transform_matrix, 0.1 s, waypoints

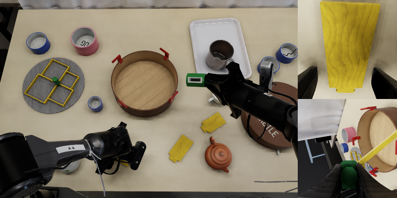R 299 -153 258, 61 65 -45, -37 -27 -89, 18. L 166 126 14, 10 25 -96, -93 38 0, 67. Camera 8 -16 849, 37 3 -93, 3 -100 -1
right matrix: 0.697 -0.372 0.613 0.299 -0.713 -0.268 0.648 -0.153 -0.077 -0.889 -0.452 0.258; gripper: 0.018
left matrix: -0.365 -0.926 0.100 0.166 -0.891 0.379 0.250 0.126 -0.269 0.002 -0.963 0.014; gripper: 0.067

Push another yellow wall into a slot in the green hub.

right matrix: 0.702 -0.367 0.611 0.300 -0.709 -0.273 0.650 -0.153 -0.072 -0.889 -0.452 0.258; gripper: 0.001
left matrix: -0.355 -0.930 0.098 0.165 -0.898 0.368 0.242 0.128 -0.261 -0.002 -0.965 0.012; gripper: 0.034
